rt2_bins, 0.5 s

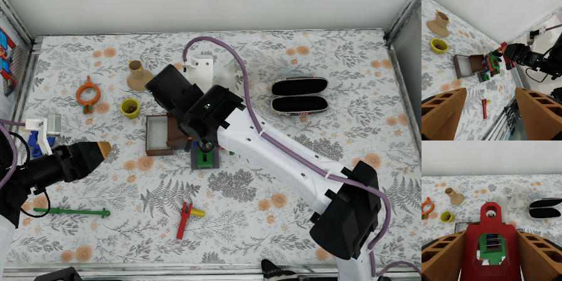R 403 22 210, 71 -3 -71, -3 -100 1, 68. L 275 230 221, 57 -73 -37, -28 -60 75, 74. Camera 5 -2 845, 42 0 -91, -1 -100 -1

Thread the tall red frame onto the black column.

0 128 127 126 128 128 128 102 128 128 128 128 128 128 52
